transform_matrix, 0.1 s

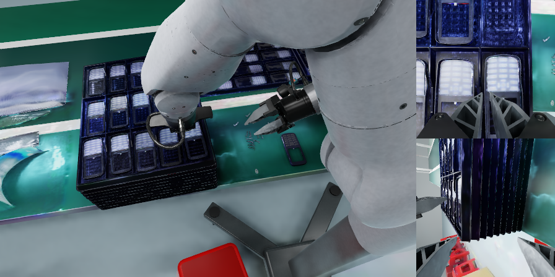R 271 255 181, -3 86 -52, 6 -51 -86, 65. L 279 437 194, 26 0 -97, 3 -100 0, 8. Camera -125 440 762, 55 -9 -83, -17 -99 -1
right matrix: 0.998 0.063 -0.026 0.271 0.055 -0.515 0.856 0.255 0.040 -0.855 -0.517 0.181; gripper: 0.065
left matrix: 0.965 0.026 0.262 0.279 0.027 -1.000 0.002 0.437 0.262 0.005 -0.965 0.194; gripper: 0.008

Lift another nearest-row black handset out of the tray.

right matrix: 0.999 0.016 -0.028 0.294 0.032 -0.295 0.955 0.242 0.007 -0.955 -0.296 0.223; gripper: 0.066
left matrix: 0.965 0.028 0.262 0.279 0.028 -1.000 0.003 0.437 0.262 0.005 -0.965 0.194; gripper: 0.007
